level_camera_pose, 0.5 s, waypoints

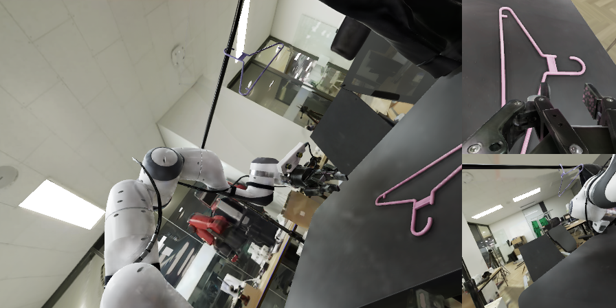R 322 185 688, -4 58 -81, -97 -22 -12, 42. Camera 327, 31 -19 93, 53 85 0
R580546422496558419403478488042

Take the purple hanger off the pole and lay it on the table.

R592501437524516404422445471042
